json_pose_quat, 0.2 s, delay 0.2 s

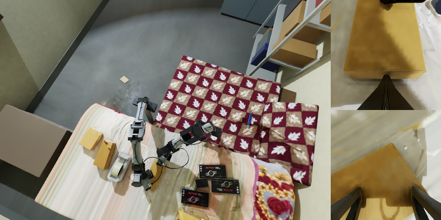R 545 -8 52, 33 52 -79, 81 -58 -4, 71. L 376 26 41, 66 -10 -75, -11 -99 4, 0. Camera 326 39 1331, -27 -11 -96, -37 93 0
{"right": {"position": [0.545, -0.008, 0.052], "rotation": [0.163, -0.844, -0.427, -0.280], "gripper": 0.071}, "left": {"position": [0.376, 0.026, 0.041], "rotation": [0.038, 0.934, -0.044, 0.353], "gripper": 0.000}}

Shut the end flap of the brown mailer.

{"right": {"position": [0.538, -0.012, 0.038], "rotation": [0.162, -0.853, -0.422, -0.262]}, "left": {"position": [0.383, 0.026, 0.030], "rotation": [0.030, 0.935, -0.049, 0.350]}}
